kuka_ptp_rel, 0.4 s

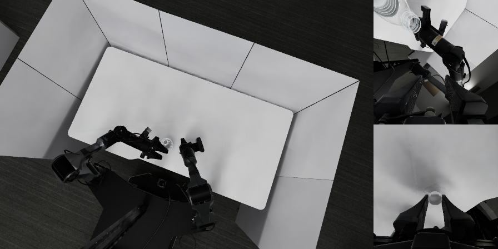R joints 38 115 -66 -1 46 87, 281 -99 40, 1 0 -100, -76 -65 -1, 30. L joints -28 84 -50 -80 59 -14, 217 -1 263, -4 -93 -37, 61 -32 72, 50. Camera 193 -133 1446, 16 7 -98, 37 -93 0

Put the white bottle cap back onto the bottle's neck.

R: PTP_REL {A1 0.05, A2 -15.13, A3 17.94, A4 -8.43, A5 -24.29, A6 -5.08}
R: GRIP(19.4)
L: GRIP(50.3)
